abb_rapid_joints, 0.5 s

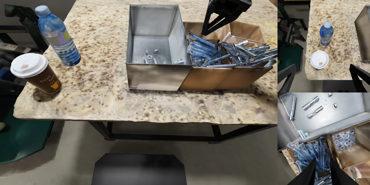R joints -113 42 113 -100 -103 16 70, 544 -157 168, 6 16 -98, 94 -35 0, 26. L joints 114 -74 -83 147 83 73 -86, 421 302 273, 65 0 -76, 1 -100 0, 99. Torso joints 100. Base. Camera 219 24 358, 52 -1 -85, 2 -100 2
T_ROB_R: MoveAbsJ [-113.4,42.0,113.2,-99.9,-103.1,16.2,70.0], vmax, fine, tool0;
T_ROB_R: g_MoveTo 25.8;
T_ROB_L: MoveAbsJ [114.2,-74.4,-83.4,147.1,83.3,72.7,-86.2], vmax, fine, tool0;
T_ROB_L: g_MoveTo 99.4;
Set_torso [100.0];
Set_base [0.0,0.0,0.0];

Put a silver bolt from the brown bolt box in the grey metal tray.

T_ROB_R: MoveAbsJ [-113.9,42.6,113.5,-100.6,-103.1,16.2,70.0], vmax, fine, tool0;
T_ROB_R: g_MoveTo 25.9;
